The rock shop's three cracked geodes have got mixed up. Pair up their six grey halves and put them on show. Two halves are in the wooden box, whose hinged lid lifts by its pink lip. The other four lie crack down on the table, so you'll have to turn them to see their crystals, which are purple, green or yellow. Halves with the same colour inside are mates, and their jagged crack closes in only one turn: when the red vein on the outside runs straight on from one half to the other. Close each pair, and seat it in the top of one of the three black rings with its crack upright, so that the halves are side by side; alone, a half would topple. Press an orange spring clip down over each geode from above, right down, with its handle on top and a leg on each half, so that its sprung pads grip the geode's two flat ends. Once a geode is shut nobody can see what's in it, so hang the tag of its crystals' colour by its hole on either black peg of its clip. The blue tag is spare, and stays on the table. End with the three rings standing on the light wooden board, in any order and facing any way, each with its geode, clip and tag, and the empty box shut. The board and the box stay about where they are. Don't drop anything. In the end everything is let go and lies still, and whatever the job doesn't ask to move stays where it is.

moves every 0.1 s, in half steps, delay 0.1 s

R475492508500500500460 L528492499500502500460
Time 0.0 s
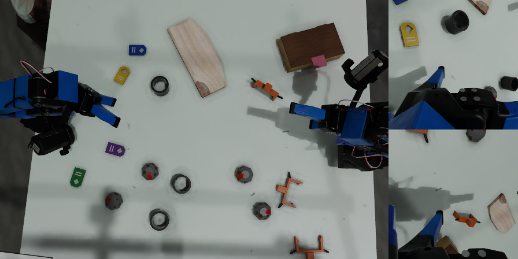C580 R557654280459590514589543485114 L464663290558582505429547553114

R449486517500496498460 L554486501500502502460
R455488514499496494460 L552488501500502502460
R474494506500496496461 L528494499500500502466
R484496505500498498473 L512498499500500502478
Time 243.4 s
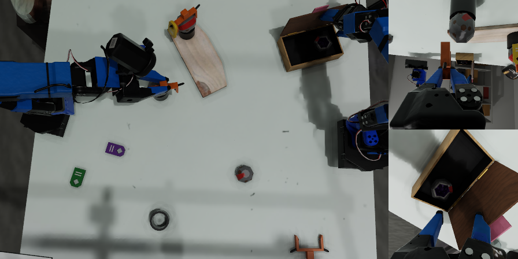C580 R576657332495593536579525444043 L487651300583554511519491402011

R496498504 L480508518499488492490
R502506500494500499500 L492504505500496496490
R509512493488504499500 L498500500
R509516489486504499500
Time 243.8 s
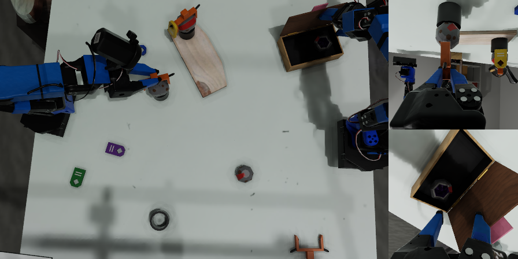C580 R576658332496594533579523444043 L484653303584551517526490404011

R507516487484502497500
R507514491486502499500
R505512493490502499500
R505512493490502499500
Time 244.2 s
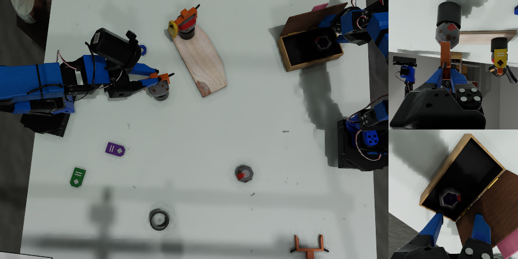C580 R577661329497597523579516441043 L484653303584551518526490404011

R505512493490502499500
R504506496494502499500
R504504498494502499500
R506506497494502499500
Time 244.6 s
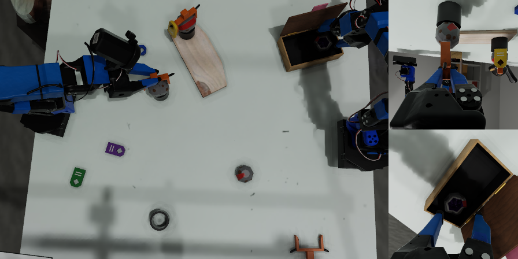C580 R577663327498599517579512440043 L484653303585550518526490404011

R504506500
hold
hold
hold
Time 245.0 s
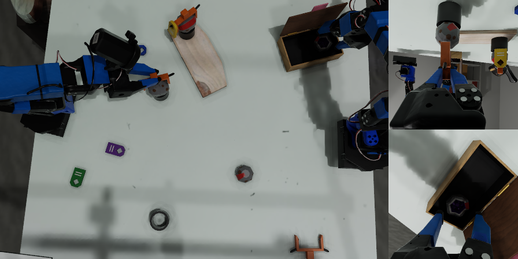C580 R578664327498599515578511439043 L484653303585550518526490404012

hold
hold
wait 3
R498510500490492499500 L500514502502500500490
R496522502480482496500 L500528502506502501490
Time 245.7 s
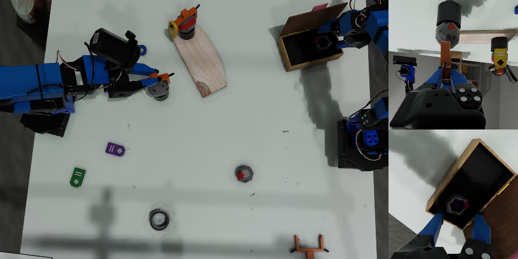C580 R578664327498599513579510439043 L484652303585549518526490404012

R497528506480482498500 L496534496503504508490
R495530509486486499500 L495526492501504506490
R496518504492492499500 L497518494
R498514498 L500514496
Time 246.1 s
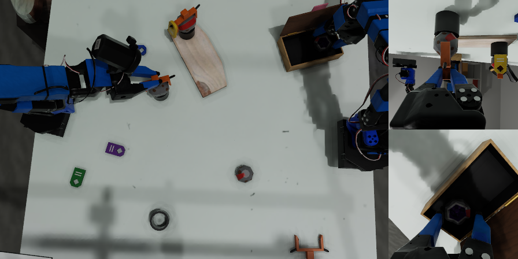C580 R578670329499600501585501447043 L484657303586549518525492404012

R498516496 L498512496
R497518494498498500500 L496514496499502506490
R497516492 L496516496499502506490
R497514492 L496516496499502506490
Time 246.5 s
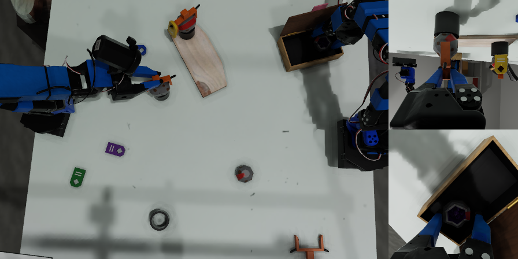C580 R578672329499600502585501447043 L484657304586547518525492404012

R499510494 L496520496499502508490
R500506496 L496526496499502508490
R498504496 L496520496
R498502496 L496512496
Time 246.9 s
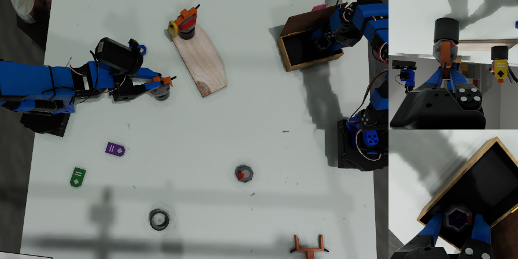C580 R578673329499600501585501447043 L484659304586548518525492404012

R498502496 L496510496
R498502496 L496510496499502506490
L496510496
L496510496
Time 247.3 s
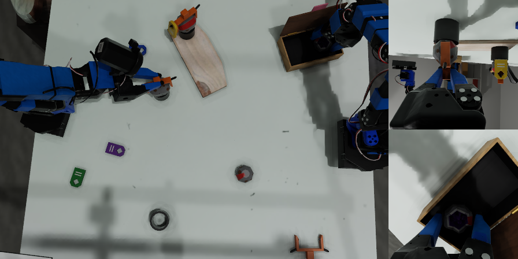C580 R578674328499600501585501447043 L484659304586548518525492404012

L496510496
L496508496
L496506496
L498504498
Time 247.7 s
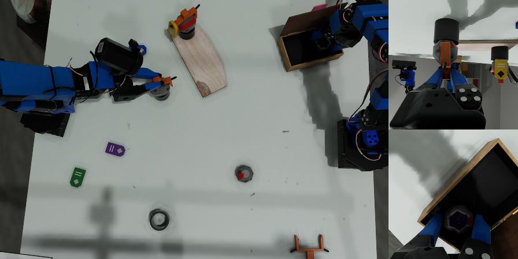C580 R578674328499600500585501447043 L484659304586548518525492404012

L498506498
L498504498
L498504498
L498504498
hold
R496498502498498500460 L498502498500500500519
R495496507500498500460 L498502498500500500519
R496498504500498500466 L500500502500500500515
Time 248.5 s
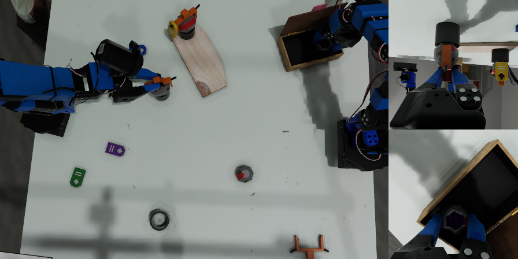C580 R577674328500600500585500448035 L484661303585550517524492403020

R498500502500498500466 L509488505501500494500
R498500502500500500466 L506488503501498494500
L504492504
L504494504
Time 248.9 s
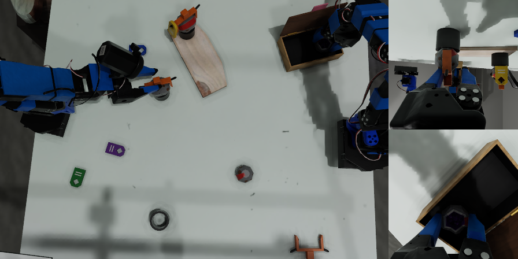C580 R577674328500600500586500448035 L483662303584552517524492403029

L504494502
L504494502
L502496500
hold
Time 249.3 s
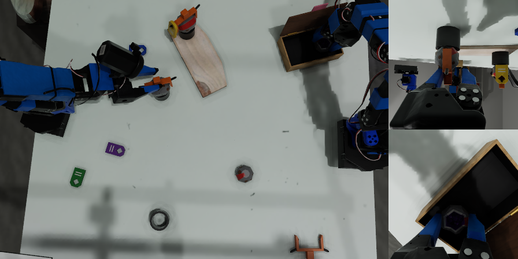C580 R577674329500600500586500449035 L483661303584551517524492403029

hold
L503500494502504500520
L507498489504508498520
L509496485506512495513
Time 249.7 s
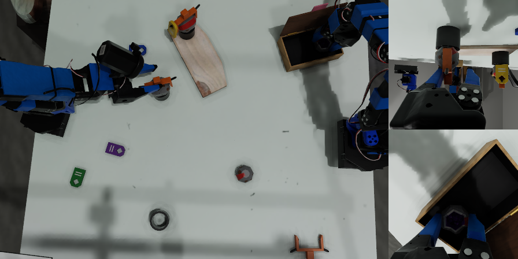C580 R577674329500600500586500449035 L484661302585551516523492403041

L511496483506512495500
L507502485504510500500
L501506488504508502500
L501522494504506496500
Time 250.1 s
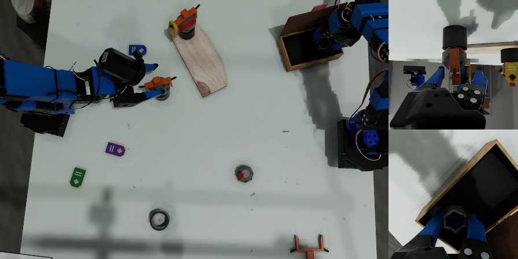C580 R577674329500600500586500449035 L485661300586549512517495401049

L504538496503502492500
L500528496
L498520496500502498500
L502520498501502492500
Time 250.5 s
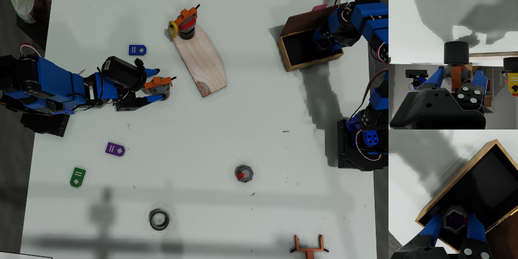C580 R577674329500600500586500449035 L485667299588546512515496401049

L500524498
L502516498502502496500
L502512496
L502512498
